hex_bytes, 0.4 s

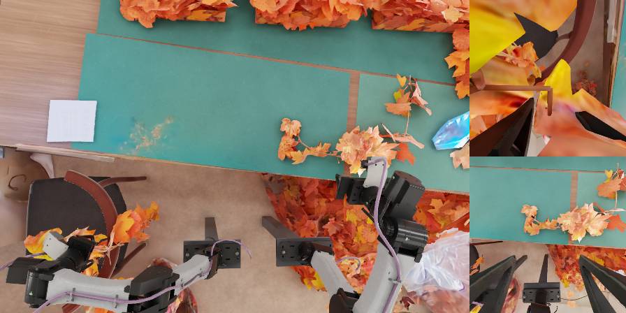R 419 794 -20, 0 89 46, 100 1 -3, 90. L -359 944 -225, 2 99 16, 41 -15 90, 43. Camera 1098, 10 99 5, 100 -10 0

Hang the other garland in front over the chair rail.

8008008008008008000007FE8018027FD80180093D
